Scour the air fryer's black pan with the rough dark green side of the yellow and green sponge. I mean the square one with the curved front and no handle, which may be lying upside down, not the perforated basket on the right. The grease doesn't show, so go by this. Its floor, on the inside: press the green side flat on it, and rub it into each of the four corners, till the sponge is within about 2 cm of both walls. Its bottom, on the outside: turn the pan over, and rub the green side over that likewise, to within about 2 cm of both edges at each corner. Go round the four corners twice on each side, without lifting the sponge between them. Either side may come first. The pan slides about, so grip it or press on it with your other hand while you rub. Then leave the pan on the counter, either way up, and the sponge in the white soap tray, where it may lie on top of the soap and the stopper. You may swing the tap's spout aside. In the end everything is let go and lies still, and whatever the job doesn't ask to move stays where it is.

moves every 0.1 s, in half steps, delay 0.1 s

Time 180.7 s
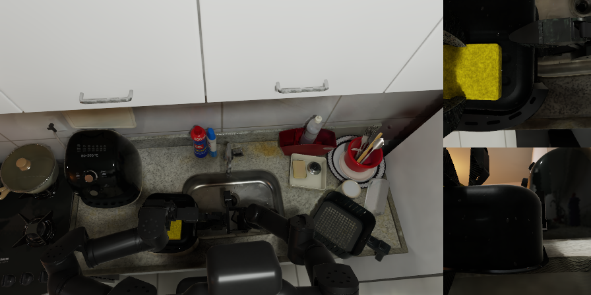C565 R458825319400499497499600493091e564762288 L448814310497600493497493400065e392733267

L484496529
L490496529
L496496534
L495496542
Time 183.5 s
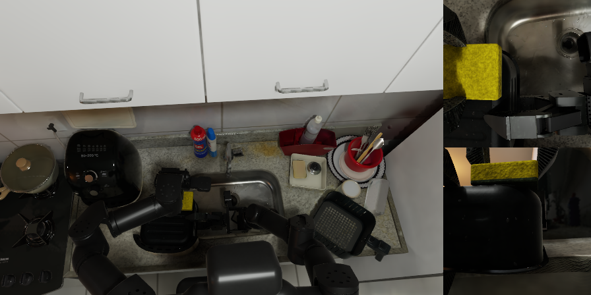C565 R458825319400499497499600493091e564762288 L459815338497600494496494400065e407735286

L508496502
L494496504
L480496505
L468498504
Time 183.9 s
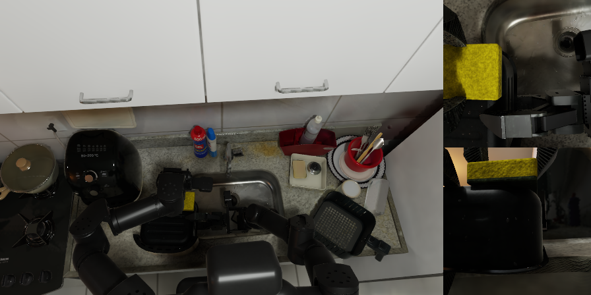C565 R458825319400499497499600493091e564762288 L460815338497600494495494400065e407734287

L464498504
L464500504
L466500504
L468500504
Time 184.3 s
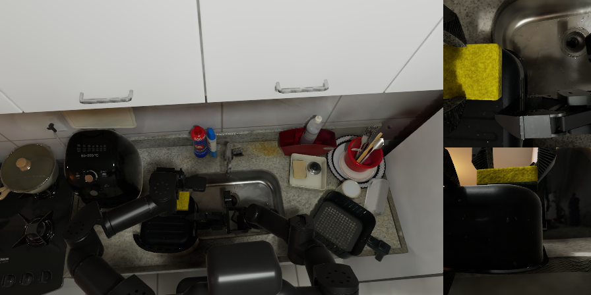C565 R458825319400499497499600493091e564762288 L454815338497600494495494400065e403732284

L466500504
L466500504
L468500504
L472500502
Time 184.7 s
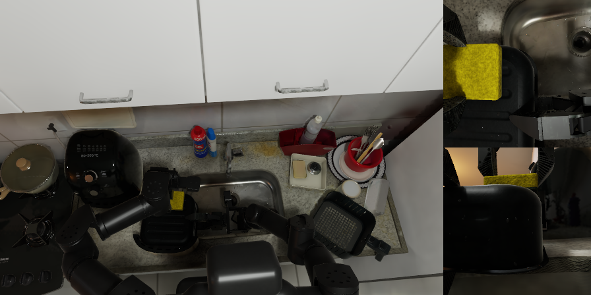C565 R458825319400499497499600493091e564762288 L449815339497600494495494400065e401731282

L474500502
L476498505
L476498505
L478500505
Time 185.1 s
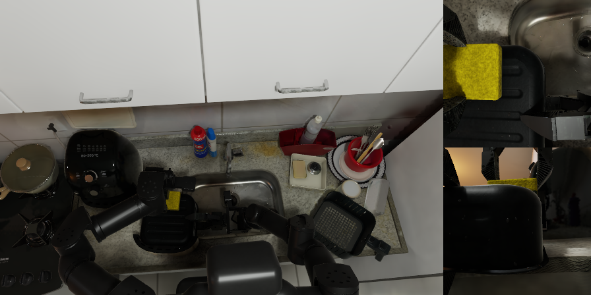C565 R458825319400499497499600493091e564762288 L445815339497600494495494400065e399730280

L480500503
L482500503
L482498503
L482500503
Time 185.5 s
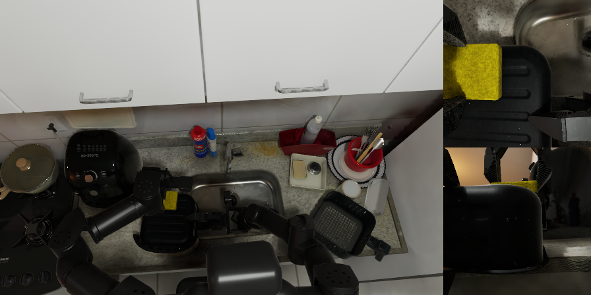C565 R458825319400499497499600493091e564762288 L443815339497600494495494400065e397730279

L482500503
L484500503
L484500503
L484500503
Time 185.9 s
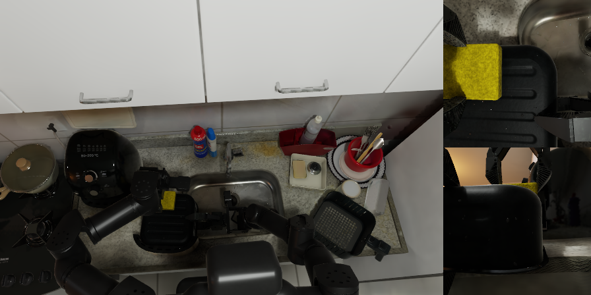C565 R458825319400499497499600493091e564762288 L441815339497600494495494400065e397729278

L482498503
L482500503
L482500503
L484500503
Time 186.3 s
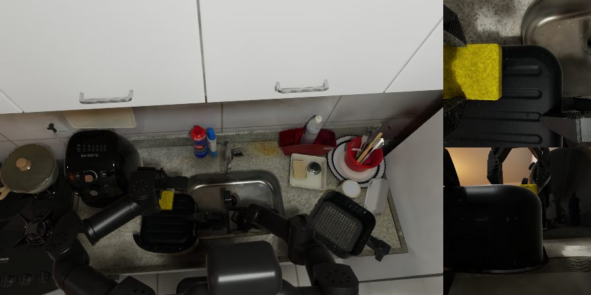C565 R458825319400499497499600493091e564762288 L439815339497600494495494400065e396729277

L488500503
L490500503
L492498504
L494498504
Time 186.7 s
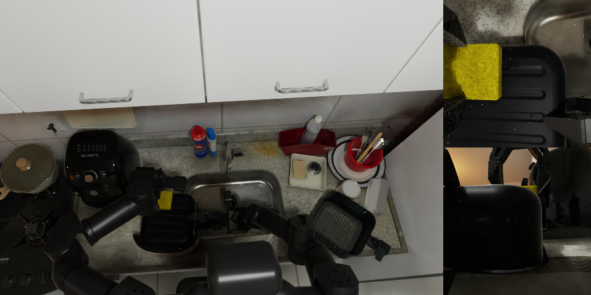C565 R458825319400499497499600493091e564762288 L437816339497600494495494400065e395729277

L500500500
hold
hold
hold
hold
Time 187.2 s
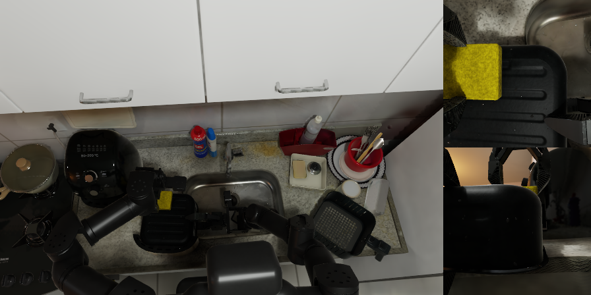C565 R458825319400499497499600493091e564762288 L437816339497600495496494400065e395729276

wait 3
R500498500
R500496500
R500496500500500500514
R500498500500500500505
R500496502
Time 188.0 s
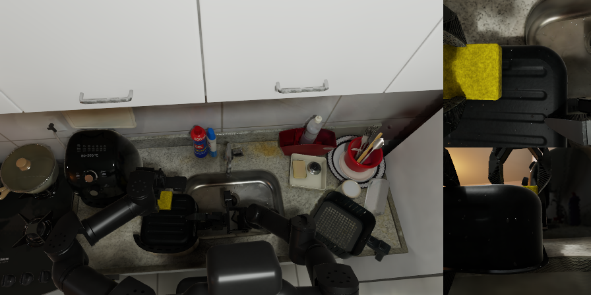C565 R458825319400500497500600493092e565762288 L437816339497600495496495400065e395729276

R500494502
R498494502
R498494502
R498494502
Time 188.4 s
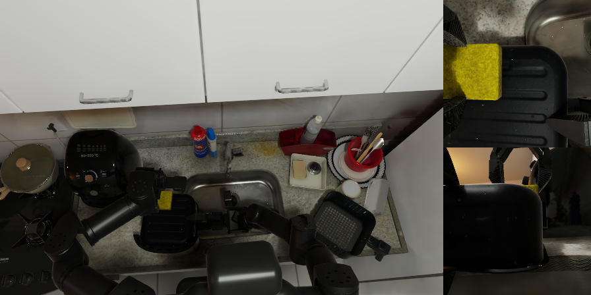C565 R458826319400500497500600493094e565762288 L437816339497600495496495400065e395729276

R510494503
R522494503
R530496504
R528496502
R528496500
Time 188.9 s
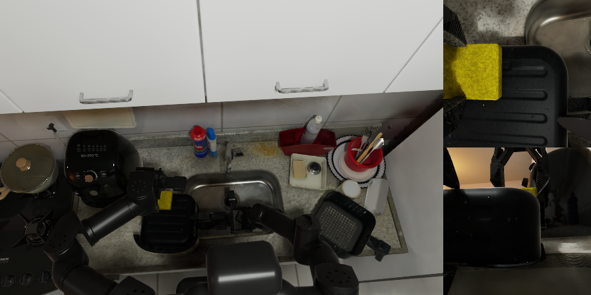C565 R463826320400500497500600493094e569763287 L437816339497600495496495400065e395729276

R528496500
R528496502
R528494502
R524494501
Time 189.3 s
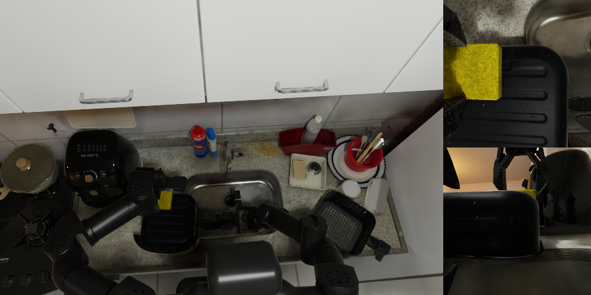C565 R469826320400500497501600493094e574762287 L437816339497600495496495400065e395728276

R518494501 L500488498
R512492499 L498476494
R512492499 L498468494
R512494499 L498468498
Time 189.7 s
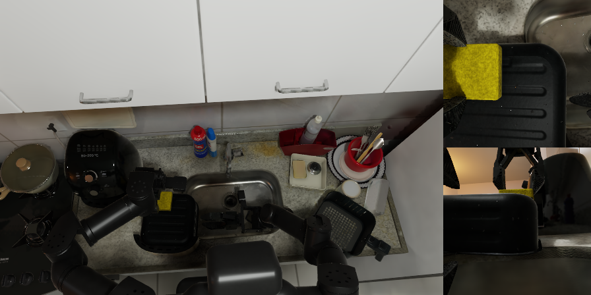C565 R473826320400500497501600493094e577762287 L437813338497600494496494400065e395728276

R512494501 L498468498
R512492499 L498466498
R512492499 L498468498
R506494500502500500460 L496472492
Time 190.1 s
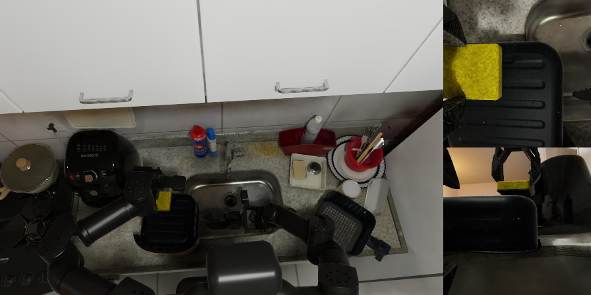C565 R476826320400500497501600493094e580762287 L437808336497600494496494400065e393725275

R500494500506500498460 L497476484502498498490
R498492502508500496460 L497478480
R500490502508500496460 L497478478
R502490504510500497460 L497480476502498500490
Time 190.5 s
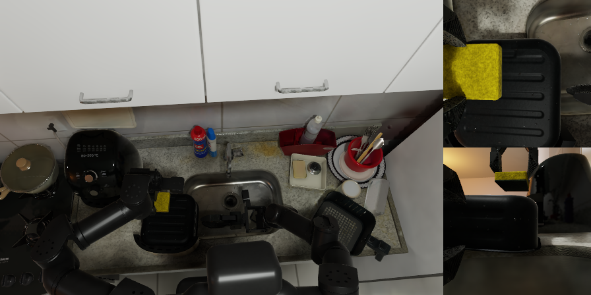C565 R477827320400504497504600497055e583761286 L437803333498600495497495400065e391723272

R500492502510500497460 L497480476
R500492502508500496463 L499480478
R498490502506498496477 L497482478502498498490
R500490504508498496491 L497484476
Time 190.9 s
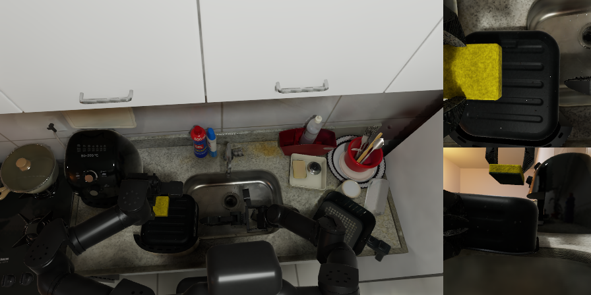C565 R478827320400508497508600503005e587761286 L437799328498600496498496400065e389721269

R498490506510500497500 L496486474
R498490506508500496500 L498486472502498500490
R498490502508500498500 L498486474
R500490502508500498500 L500486474
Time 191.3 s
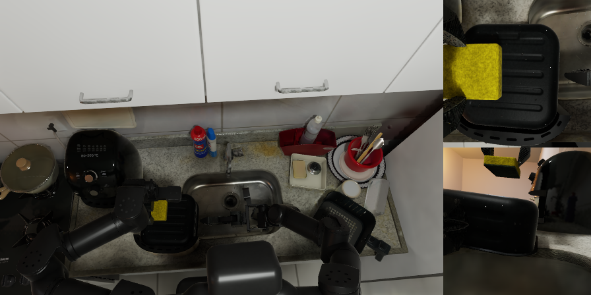C565 R478827320401513497512599509000e590760286 L436797323498600497500497400065e386719265

R500490502508500496500 L498486474502498498490
R498492502506500496500 L497488476
R498490502506500498500 L497488478
R498492502506498498500 L499488480
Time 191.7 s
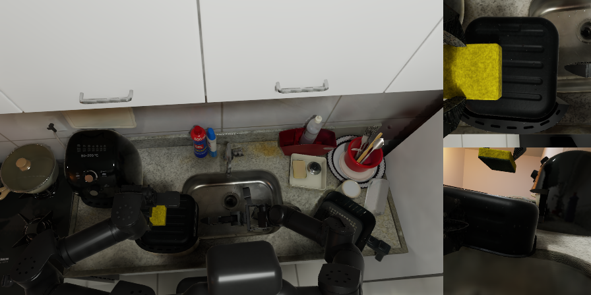C565 R479827320401517497516598514000e593759285 L436794318499600498501498400065e385717261

R498492502506498498500 L497490480502498500490
R496490504506500498500 L497490482
R496490504 L499492484
R498490502504500500500 L499492486
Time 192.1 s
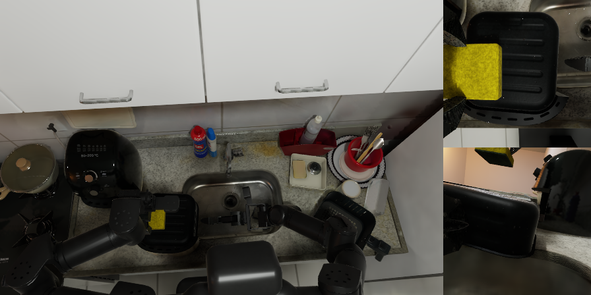C565 R479827320402519498519597518000e594758285 L436792315499600498501498400065e383716259

R498492502504500498500 L499492486
R496490502504500500500 L499492488502498498490
R496490502504500500500 L499494488
R496492502 L497494490
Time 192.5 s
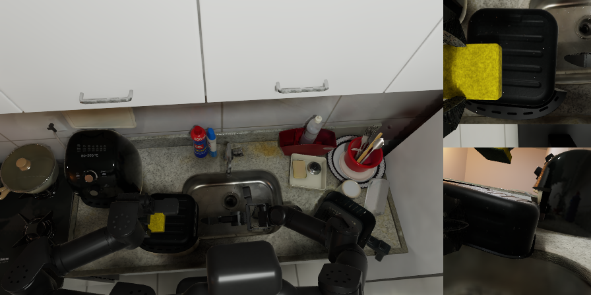C565 R480827321402521498520596520000e596758285 L436791312500600499502499400065e383714257

R496492502504500500500 L498496492
R496492502 L498494492
R498494502 L498494492
R500496502502498498500 L498494492
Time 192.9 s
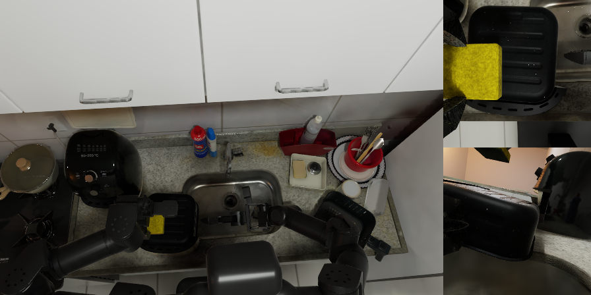C565 R479826321402521498521595522000e596758285 L436790310500600499502499400065e382713255

R500498502504498498500 L498496492
L498496492
R500500500504500498500 L498494492502498500490
L498496494
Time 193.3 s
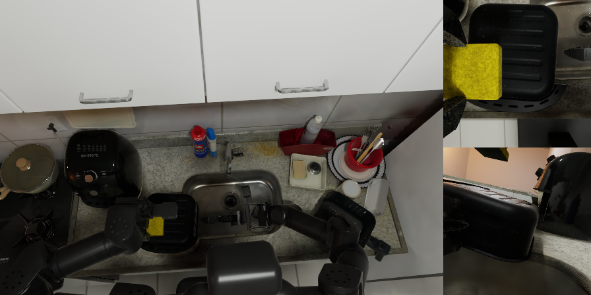C565 R479826321402522498521595524000e597757285 L436789309500600499503499400065e382713254

R504502500513498489500 L500498496
R508502502525498482500
R506494502519498489500
R504494500506500496500
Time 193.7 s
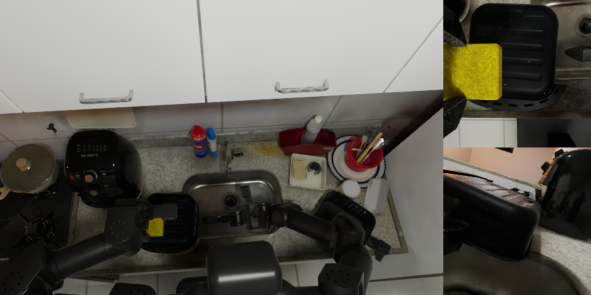C565 R480826321404530500528590533000e599756284 L436789308500600500503500400065e382712253

hold
hold
hold
hold
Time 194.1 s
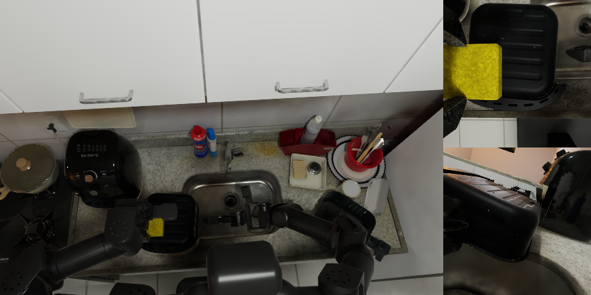C565 R480826321405531500529589534000e600756284 L436789308500600500503500400065e382712253

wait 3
R488500497
R476500495
R467498490
R477500491
R479500491
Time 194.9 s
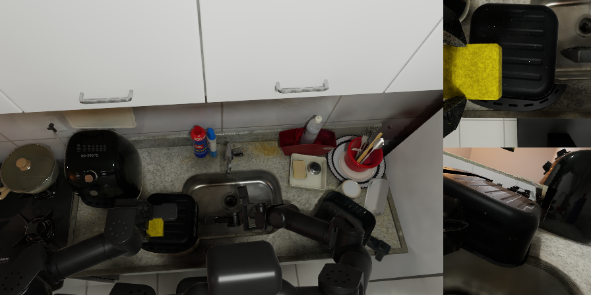C565 R477826321405531501529589535000e599757284 L436789308500600500503500400065e382712253

R474502492
R469500490
R477500491
R477500491
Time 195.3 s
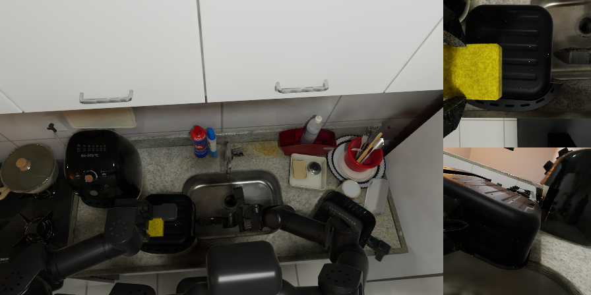C565 R472826320405531501529589535000e596758285 L436789308500600500503500400065e382712253

R473502490
R467500488
R477500489
R477500491
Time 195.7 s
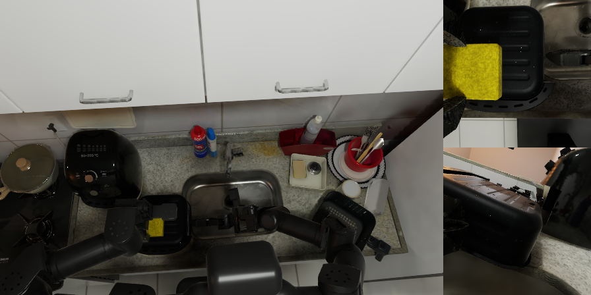C565 R468826319405531501529589535000e593759285 L436789308500600500503500400065e382712253

R473500490
R467498488
R477500491
R477500491
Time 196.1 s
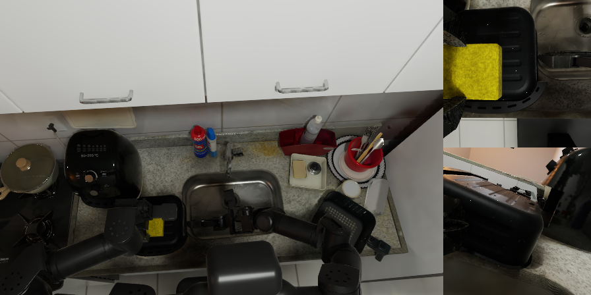C565 R463826318405531501529589535000e590760285 L436789308500600500503500400065e382712253

R473500490
R467500488
R477500491
R500494496500498500514
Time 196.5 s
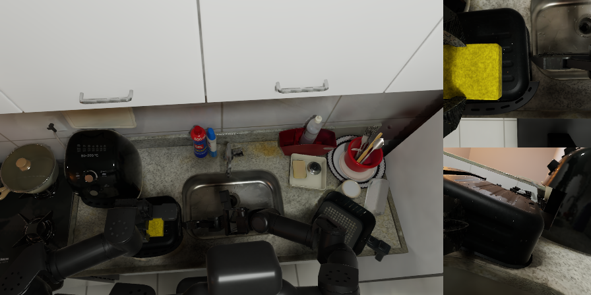C565 R459826316405531501529589535000e588761285 L436789308500600500503500400065e382712253

R518490501500498500507
R526488506500500500506
R528486508
R528486508
